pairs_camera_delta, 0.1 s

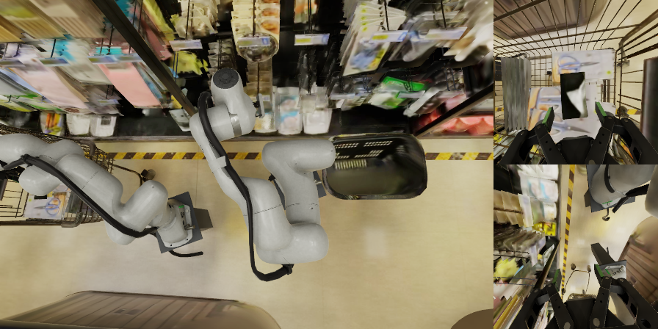R -58 -150 1065, -1 22 98, 22 95 -21, 76. L -1050 76 1347, 27 51 82, -96 8 27, 88. Camera 1687, -10 -20 -98

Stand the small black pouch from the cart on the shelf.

R: position x=+0 y=+0 z=+0 grip=-1 | L: position x=+0 y=+1 z=+6 rotation rx=+0.0 ry=-0.3 rz=-0.1 grip=-1
